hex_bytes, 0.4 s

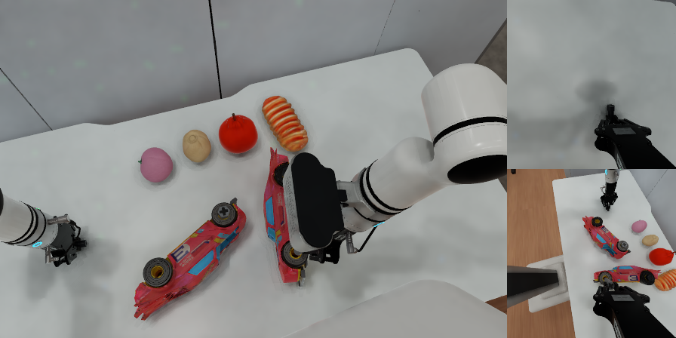R 84 579 169, -26 96 0, -3 -1 100, 20. L -340 732 209, -4 99 14, -19 -14 97, 14. Camera 748, 0 89 45, 100 0 0

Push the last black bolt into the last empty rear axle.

7FC80184B800800800FFF800800800800800800FFF
